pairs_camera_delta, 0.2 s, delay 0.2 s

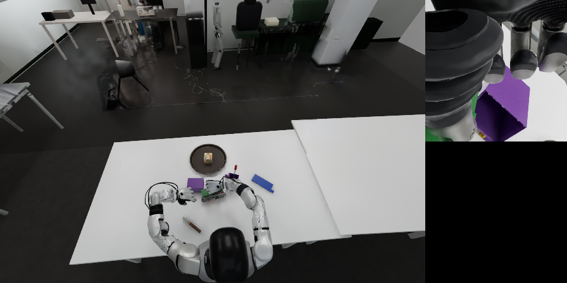R -7 278 1037, -13 17 98, 96 -21 17, 31, tips -8 -79 132, -8 -123 131, 4 -79 86, 19 -84 84, 33 -87 74. L -129 335 949, 3 64 77, 95 -26 18, 33, tips -13 74 135, -14 120 134, -1 79 85, 14 83 83, 28 83 77. Camera 1062, -2 -64 -77

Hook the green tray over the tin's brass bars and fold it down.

R: position x=+2 y=+4 z=+12 rotation rx=-0.1 ry=+0.4 rz=-0.2 grip=+5 thumb thumb_x=+0 thumb_y=+0 thumb_z=+0 index index_x=+0 index_y=+0 index_z=+0 middle middle_x=+0 middle_y=+0 middle_z=+0 ring ring_x=+0 ring_y=+0 ring_z=+0 | L: position x=+0 y=+0 z=+0 rotation rx=+0.1 ry=+0.0 rz=+0.0 grip=+3 thumb thumb_x=+0 thumb_y=+0 thumb_z=+0 index index_x=+0 index_y=+0 index_z=+0
